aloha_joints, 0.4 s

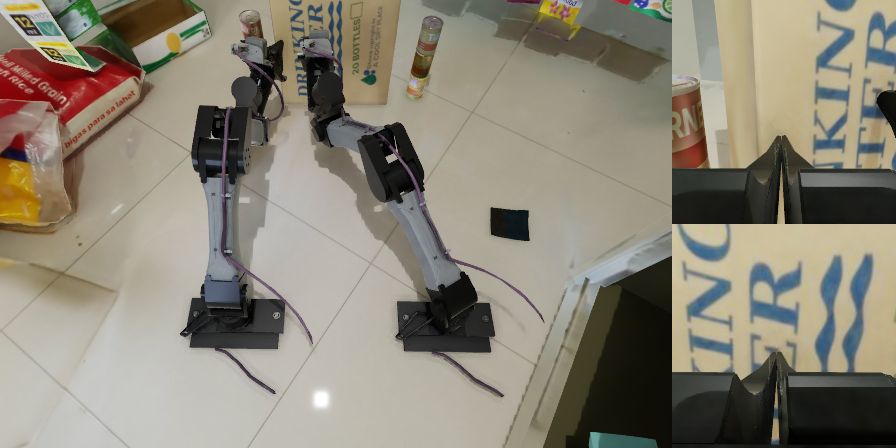R joints 32 153 118 66 24 -18, 640 69 235, 88 7 46, 4 -100 7, 0. L joints -1 140 85 82 15 -10, 637 165 208, 85 -28 44, -34 -94 4, 0. Camera -199 28 856, 45 -1 -89, 1 -100 2
[-0.020, 2.436, 1.487, 1.425, 0.270, -0.178, 0.00, 0.551, 2.666, 2.053, 1.148, 0.418, -0.312, 0.00]

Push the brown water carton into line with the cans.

[-0.009, 2.488, 1.655, 1.415, 0.286, -0.222, 0.00, 0.513, 2.736, 2.225, 1.088, 0.430, -0.350, 0.00]
